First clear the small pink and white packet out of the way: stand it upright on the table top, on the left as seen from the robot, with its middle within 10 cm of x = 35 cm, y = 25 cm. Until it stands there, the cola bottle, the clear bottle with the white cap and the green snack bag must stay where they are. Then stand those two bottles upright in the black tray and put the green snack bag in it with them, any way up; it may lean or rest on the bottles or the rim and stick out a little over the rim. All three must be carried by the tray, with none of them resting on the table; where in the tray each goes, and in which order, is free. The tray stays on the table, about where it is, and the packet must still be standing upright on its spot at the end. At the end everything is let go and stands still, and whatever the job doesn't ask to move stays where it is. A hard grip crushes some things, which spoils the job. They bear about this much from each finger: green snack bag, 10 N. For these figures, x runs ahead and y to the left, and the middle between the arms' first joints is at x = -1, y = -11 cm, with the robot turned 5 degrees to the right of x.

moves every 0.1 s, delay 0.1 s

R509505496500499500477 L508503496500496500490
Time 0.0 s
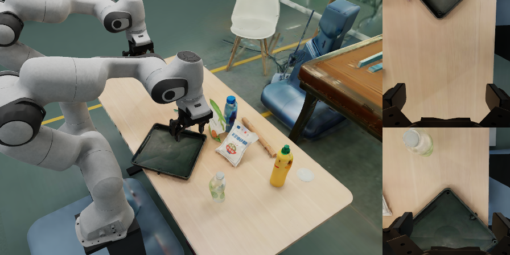C543 R501701451499600501412500453085e396618395 L442702563497600501412498452085e340617506

R517509491500498500477 L516505491500492500490
R533520483499497500481 L531511483500486499493
R547531475498496500491 L543516477500481499500
R554541472498495501500 L550521474499477500500
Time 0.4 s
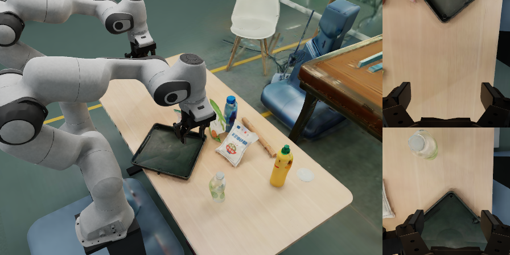C543 R506703449501600502412502452062e399616396 L446702561499600501416500445075e342616506

R556546471497494502500 L554524473499475500500
R550544476497494502500 L555527473498474500500
R544540480497495502500 L555529473498474500500
R534531485498496501500 L554530474498474500500
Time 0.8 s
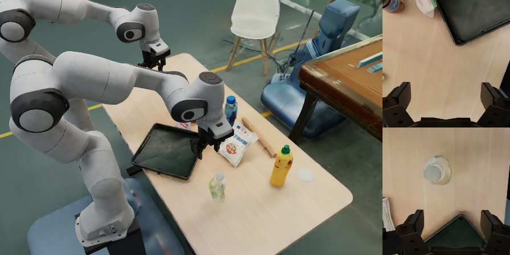C543 R519714441501600501414501448061e412611402 L460708553500600502432501427075e353612509

R526524489498497501500 L554531475498474500500
R517514492 L553532476498474500500
R511507494 L552533477497474500500
R507503496 L546531480497479500500
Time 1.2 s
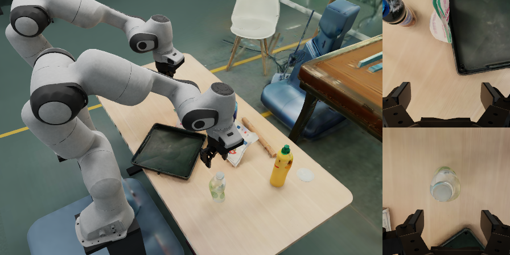C543 R526721439500600500415500447061e422609406 L474716545500600502452502412075e366610514

R505502496 L541529483498484500500
R504502496 L532523488499490500500
R504502496 L526518493500494501500
R504502496 L517512497500497501500
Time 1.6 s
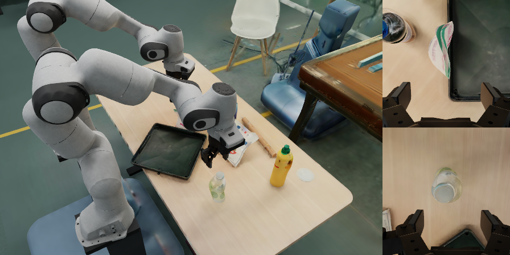C543 R527721439500600500416500446061e423609406 L485724539500600500466500406075e378609518

R504502496 L511507500
R503503496 L507504502
R503503496 L504503503
R503503496 L503503503
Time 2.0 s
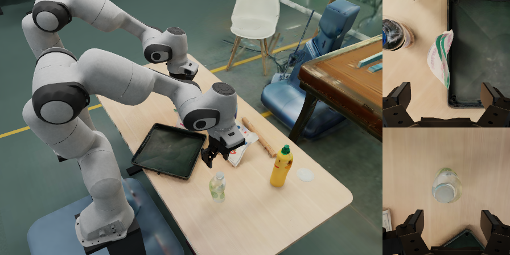C543 R527721439500600500416500446061e423609406 L487726538500600499467499406075e382610520

R503502496 L503503502
R503502497 L502503501
R503502497 L502503501
R502502498 L502503501
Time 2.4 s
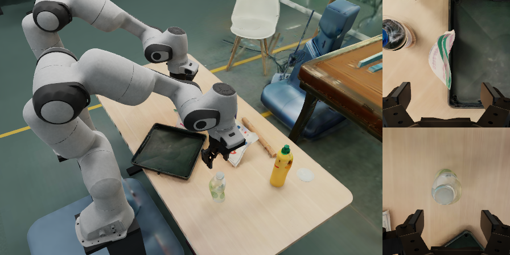C543 R527721438500600500416500446061e423609406 L488726538500600499467499406075e382610521

R502502498 L502503501
R502501498 L502503501
R502501498 L502503500
R502501498 L502502500
R501501498
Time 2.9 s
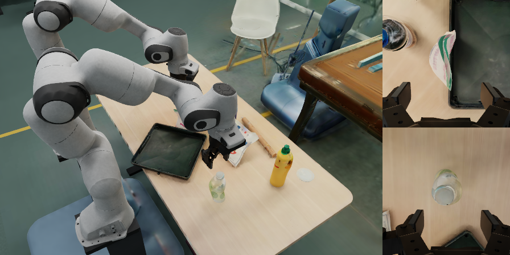C543 R527721438500600500416500446061e423609406 L488726538500600500467500405075e383610521

R501501498
R501501499
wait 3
L501508500500500500493
L503516500500501500493
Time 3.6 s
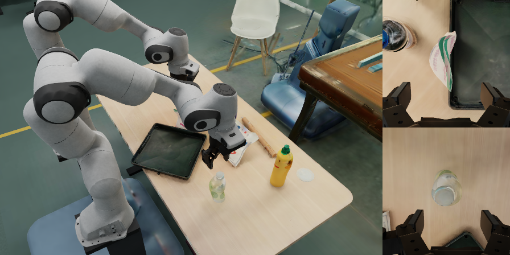C543 R527722438500600499416499446061e423609406 L488726538500600500468500405074e384610521

L504528501500502500495
L505538501
L504544501499502500500
L503546500
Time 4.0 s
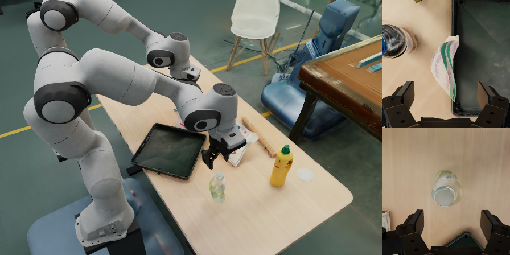C543 R528722438500600499416499446061e424609406 L490733539500600500466500406068e388611524

L501545500
L500543500
L498538500
L497534501
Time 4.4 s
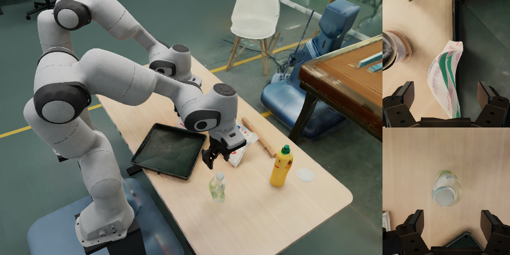C543 R528722438500600499416499446061e424609406 L492746539500600499465499406068e397614529

L497526502
L497520503
L497512503
L497506503
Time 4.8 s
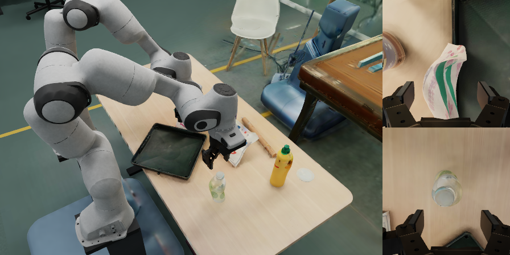C543 R528722438500600499416499446061e424609406 L492754538500600499465499406068e402616532

L497502503
L497500503
L497500502
L497500500
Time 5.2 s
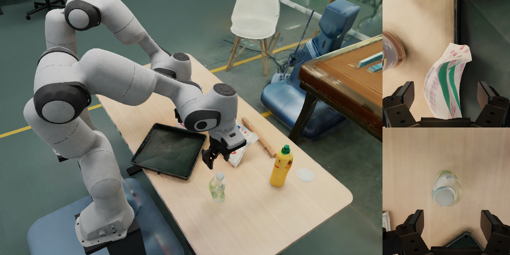C543 R528722438500600499416499446061e424609406 L492755539500600499465499406068e403617533

L497500498
L497500498
L498499499
L498498500
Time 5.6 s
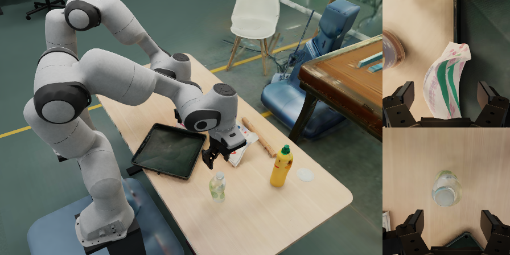C543 R528722438500600499416499446061e424609406 L491755539500600499465499406068e403617533

L499498501
L499498501
L499498501
L499498501
L499498501
L499498501
L499498501
L499498500
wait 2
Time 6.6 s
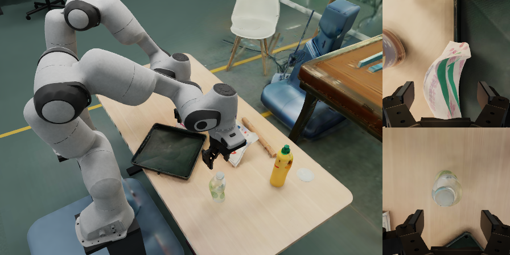C543 R528722438500600499416499446061e424609406 L491755539500600499465499406068e402616532

hold
hold
hold
L500500499500500500460
L500500500500500500460
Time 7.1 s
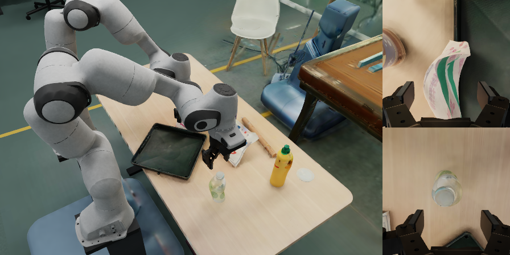C543 R528722438500600499416499446061e424609406 L491755539500600500465500406066e402616532

L500499500500500500460
L500499500500500500460
L500499500500500500460
L500500499500501501460
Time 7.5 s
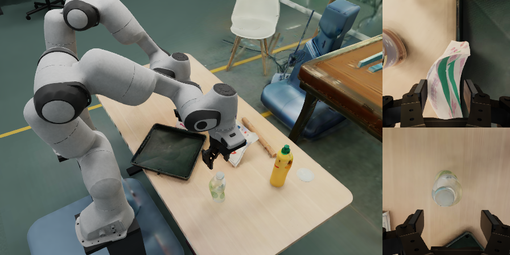C543 R528722438500600499416499446061e424609406 L491754539501600500465500406039e402616532

L500489499500500501461
L500478499500500501461
L498465501
L497454501
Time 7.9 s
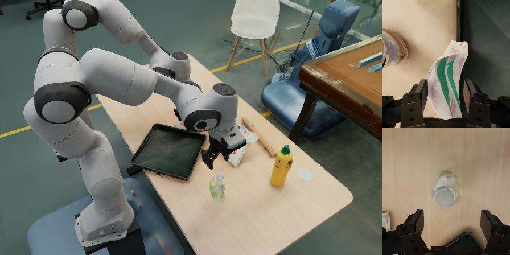C543 R528722438500600499416499446061e424609406 L491753539500600500466500406039e400615531

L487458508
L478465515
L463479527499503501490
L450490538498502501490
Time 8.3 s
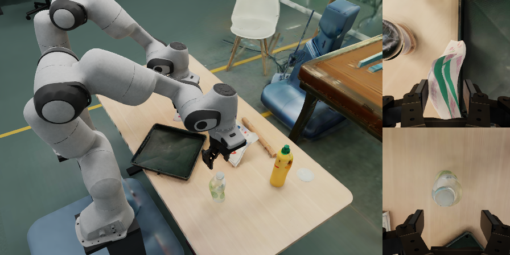C543 R528722438500600499416499446061e424609406 L488741542501600501466501406033e392612527

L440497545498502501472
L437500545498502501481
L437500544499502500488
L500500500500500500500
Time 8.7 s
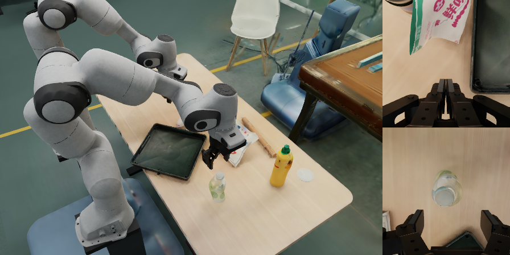C543 R528722438500600499416499446061e424609406 L472741555499600501467500406002e382610523

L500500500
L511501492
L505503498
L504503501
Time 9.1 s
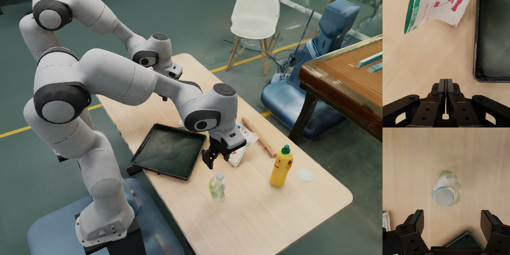C543 R528722438500600499416499446061e424609406 L469740556499600501467501406001e379609522

L504503501
L506495501499500500540
L508486501499500500540
L514475499498500500540
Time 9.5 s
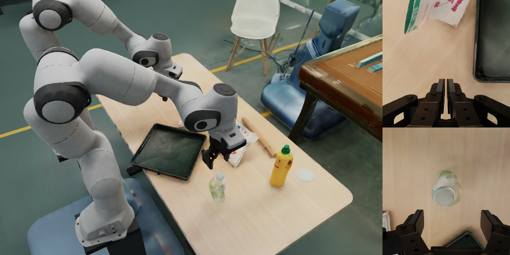C543 R528722438500600499416499446061e424609406 L470740556499600502467501406008e379609522

L518466497498501501540
L526465494498501501540
L533468490498501501533
L538478487497501501525
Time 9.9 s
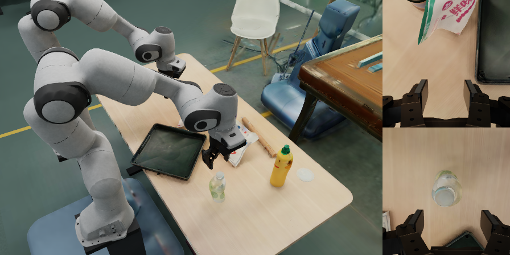C543 R528722438500600499416499446061e424609406 L475732557500600502466502406044e378609521

L541488486497501501516
L540497487496501502507
L537502489496501503500
L530504493497500503500
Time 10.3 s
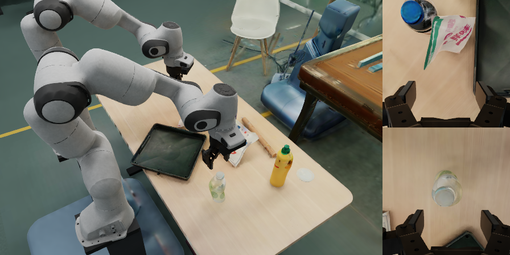C543 R528722438500600499416499446061e424609406 L485726553502600501465502406064e381610522

L525503495498500503500
L516502497499500503500
L510501498499501503500
L506500499499501503500
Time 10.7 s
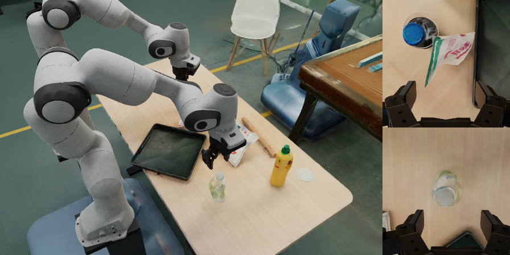C543 R528722438500600499416499446061e424609406 L491727552502600500466500406064e386611525

L504500499
L504500499
L503501499
L503501499
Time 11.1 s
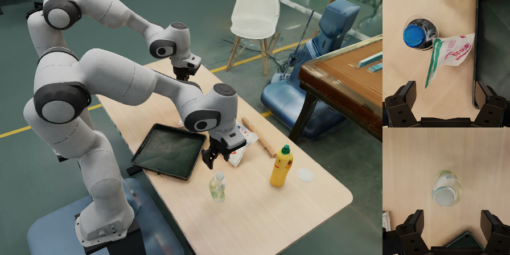C543 R528722438500600499416499446061e424609406 L491727552502600499466500406064e387611526

L503501499
L503501499
L503501499
L504501500
L503500500
L502500500
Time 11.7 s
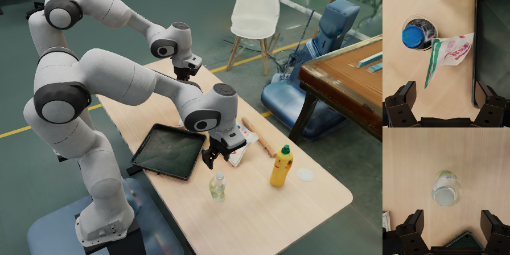C543 R528722438500600499416499446061e424609406 L492727552500600499465499406064e388611526

hold
hold
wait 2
L499504508492502498492
L497509515485505496492
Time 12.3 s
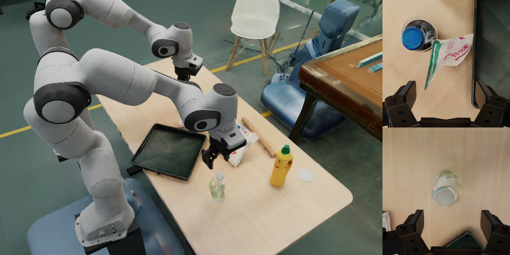C543 R528722438500600499416499446061e424609406 L492727552499600498465498406063e389611527

L496513523476508494495
L495517530472510492500
L496518532470511491500
L499518531469511490500
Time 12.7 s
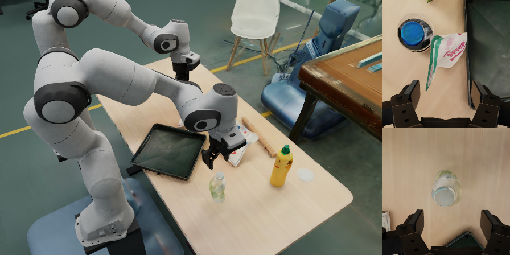C543 R528722438500600499416499446061e424609406 L490730557503597477459480411056e391612531

L502521523469512489500
L505525518469512489500
L508526508477509491500
L510526500485506492500
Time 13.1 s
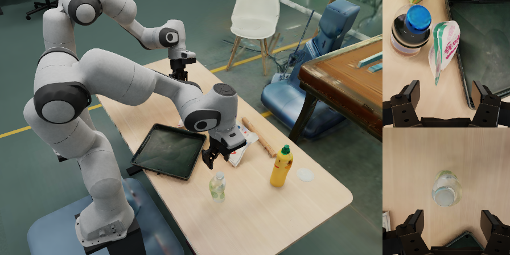C543 R528722438500600499416499446061e424609406 L487737564505586449449459425056e398617542

L511519495492503494500
L509512492495502495500
L508504495497501495500
L507500497499500495500
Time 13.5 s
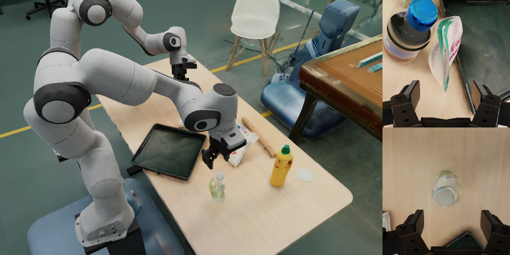C543 R528722438500600499416499446061e424609406 L488744563505581441445453431056e403621549

L506498499499500495500
L505498500499500496500
L505498501500500496500
L505499500500500496500
L504499500499500496500
L504499500499500496500
L504499500499500496500
L504499500499500496500
L504499500499500496500
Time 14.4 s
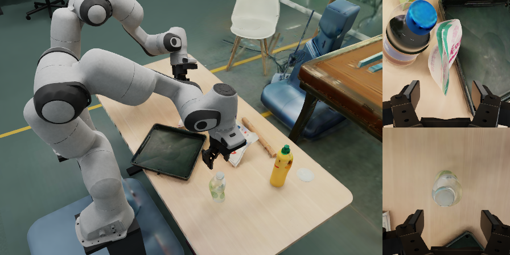C543 R528722438500600499416499446061e424609406 L489744562505580441445453431056e403621549

L503500501500500496500
L502500502
L500501502
L500501503
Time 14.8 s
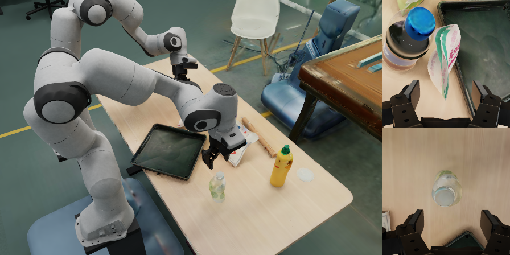C543 R528722438500600499416499446061e424609406 L490743561507579440443453432056e403621549

L500501503
L499501503
L499501503
L499501503
L499501503
L499501503
L499501502
L498501501
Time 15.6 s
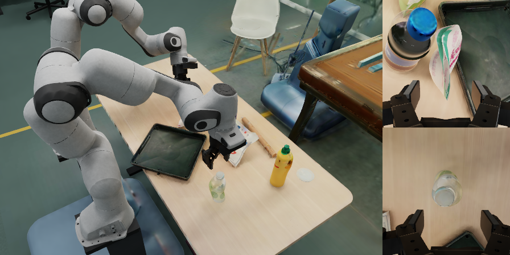C543 R528722438500600499416499446061e424609406 L490743562508580440443454432056e403621549

L498501500
L498501499
hold
hold
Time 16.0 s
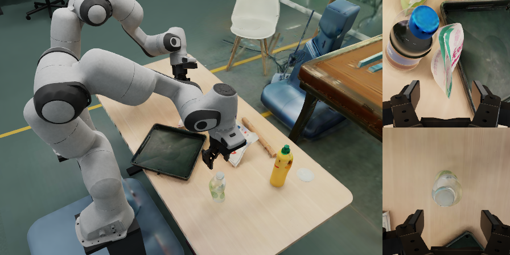C543 R527722438500600499416499446061e424609406 L490744562508580440443455431056e403621549

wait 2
L500505495
L501511490
L501518485
L502522482
L504524482
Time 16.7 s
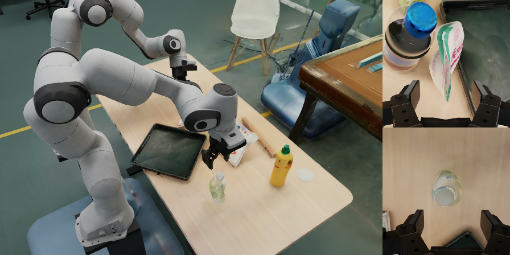C543 R527722438500600499416499446061e424609406 L490746560508580441443455431056e404621549

L505525483
L505523485
L505521486
L505517489
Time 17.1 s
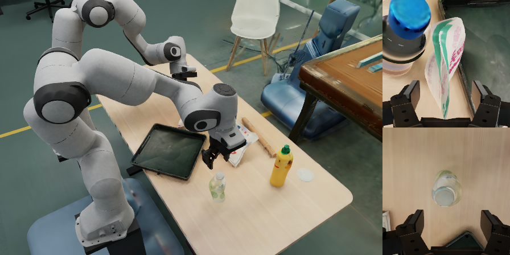C543 R527722438500600499416499446061e424609406 L490753555508580441443455431056e406623549

L506514491
L506509494
L505506496
L505504497
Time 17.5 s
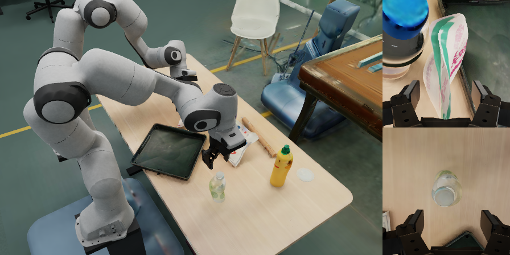C543 R527722438500600499416499446061e424609406 L490756553508580441443455431056e408624549

L505503497
L505503497
L505503497
L504503498
L503502499
L503501501
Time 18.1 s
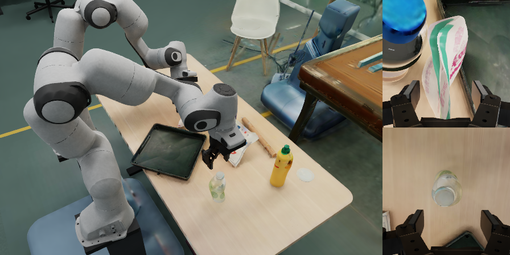C543 R527722438500600499416499446061e424609406 L491757552508580441443455431056e408624549

L503500502
L503499502
L503499502
L503499502
L503499502
L503499502
L503499502
L502500502
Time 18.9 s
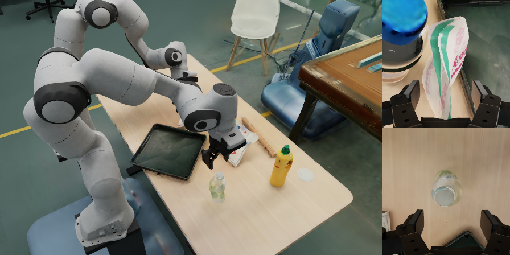C543 R527722438500600499416499446061e424609406 L491757552508580441443455431056e409624549

hold
hold
hold
hold
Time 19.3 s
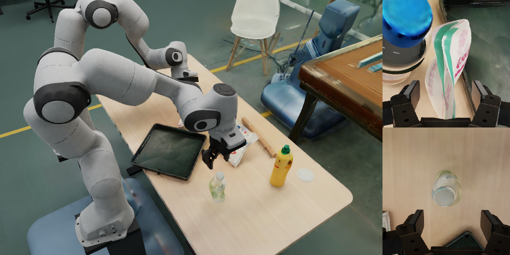C543 R527722438500600499416499446061e424609406 L492757553508580441443455431056e409624550

hold
hold
hold
hold
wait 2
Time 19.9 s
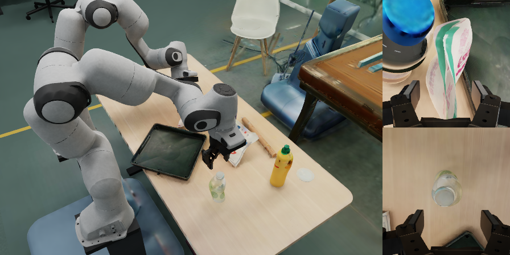C543 R527722438500600499416499446061e424609406 L492757553509580441443455431056e409625550

L499498498499500501460
L499497497499500501460
L499497496500500501460
L499496496500500501460
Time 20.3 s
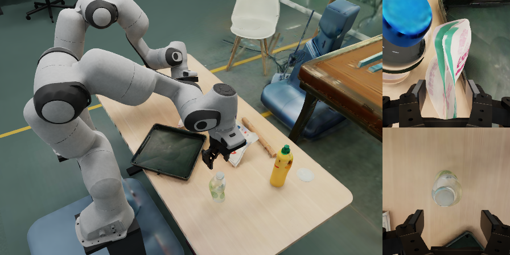C543 R527722438500600499416499446061e424609406 L492757552508580440443455431041e409625550

L498496495500500501461
L497495494500500501461
L496495494500500501461
L495495494
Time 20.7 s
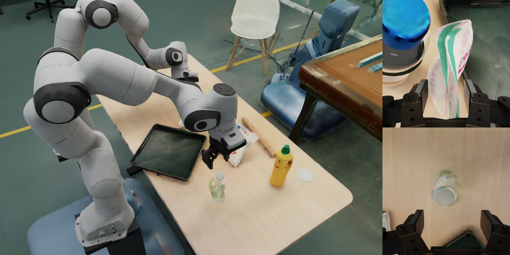C543 R527722438500600499416499446061e424609406 L492757552508580440443455432038e409625550

L495495495
L495495495
L495495496
L495495496
L495495496
L495495497
L495495497
L496496497
L497497498
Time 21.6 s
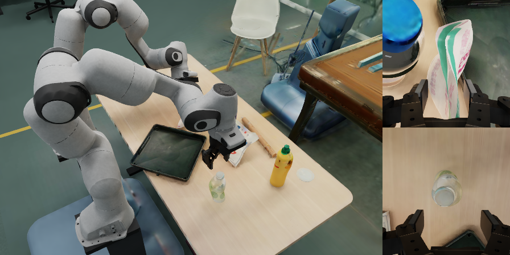C543 R527722438500600499416499446061e424609406 L491756551507580440443454432038e408624550

L499498499
hold
hold
hold
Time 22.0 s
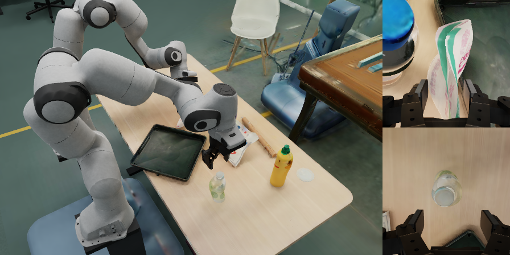C543 R527722438500600499416499446061e424609406 L490755550507580440443454432038e408623549

hold
L500494501
L499488502
L494478507506497499490
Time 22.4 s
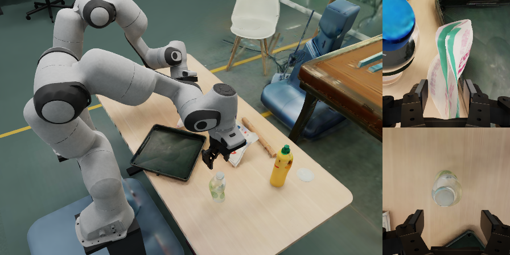C543 R527722438500600499416499446061e424609406 L490755550507580440443454432038e407623548

L488471512512494498490
L476474521518491498490
L466480527523489498490
L457488531526488498490
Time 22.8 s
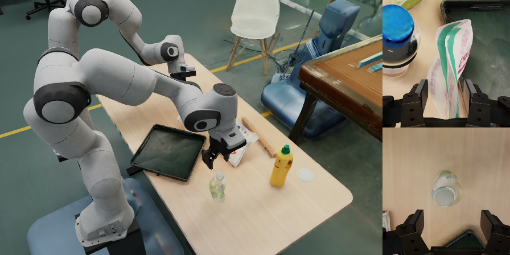C543 R527722438500600499416499446061e424609406 L489748554512585448447461424038e401618543

L452493532527488498490
L451496531527488498490
L451497530527488498490
L451497529527488498490
